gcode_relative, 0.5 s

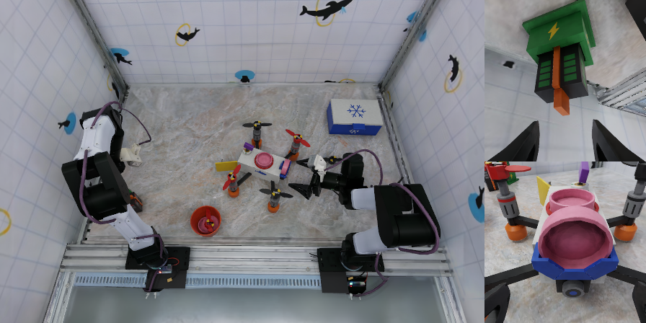R 261 -144 96, 35 90 -27, 93 -37 0, 89. L 238 479 132, -28 41 -87, -84 -53 1, 38. Camera -172 14 950, 49 2 -87, 1 -100 -2

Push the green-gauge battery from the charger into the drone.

T1 G91 G1 X11.4 Y25.9 Z-5.9 A0.9 B0.4 C-0.1 S90.5
T2 G91 G1 X-9.0 Y3.6 Z-15.0 A-0.9 B1.4 C-0.2 S37.7
